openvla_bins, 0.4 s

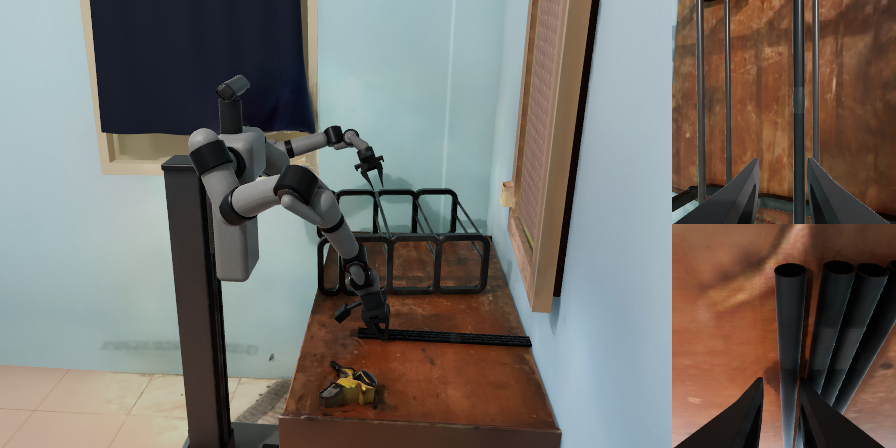R 129 297 1735, 32 90 29, 12 -34 93, 22. L 142 -130 2206, 33 94 -10, -94 34 9, 30. Camera 893, 0 -94 -34

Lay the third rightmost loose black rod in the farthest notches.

128 130 129 128 128 129 67 128 125 126 128 128 128 85
